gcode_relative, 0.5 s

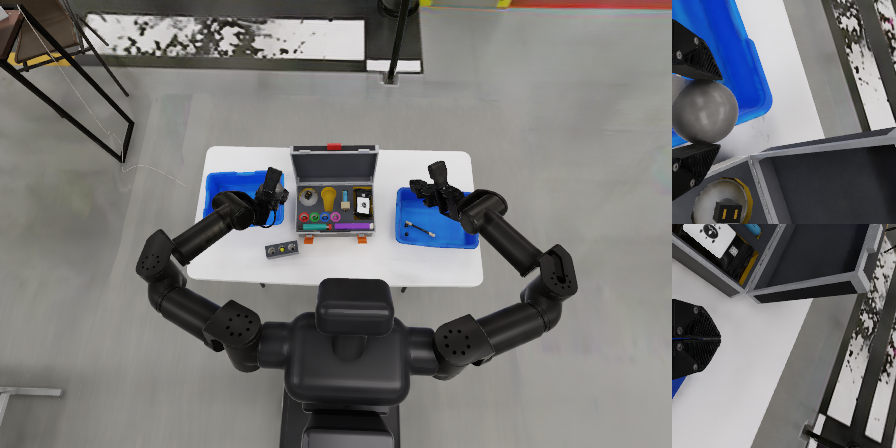R 569 -233 201, 61 37 -71, 52 -86 0, 0. L 543 278 158, 64 1 -77, -22 -95 -20, 58. Camera 26 19 1330, 31 2 -95, 5 -100 0

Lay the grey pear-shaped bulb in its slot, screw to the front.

T2 G91 G1 X-0.2 Y-48.8 Z0.1 A-3.3 B3.6 C12.0 S44.0
